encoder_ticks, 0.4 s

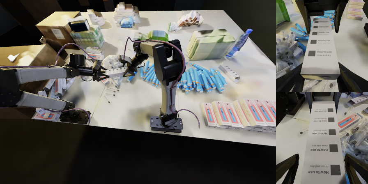R joints 27 112 88 -55 -53 -73, 296 -10 181, -26 76 -59, 96 28 -5, 76. L joints -14 75 34 0 54 34, 267 104 182, 24 -89 -38, -96 -27 2, 49. Camera -157 -176 656, 52 9 -85, 10 -99 -5
2356,3320,3044,1427,1447,1223,76,1892,2899,2438,2049,2662,2430,49

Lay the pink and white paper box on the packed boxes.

2362,3298,3026,1458,1464,1246,76,1892,2899,2438,2049,2662,2430,48
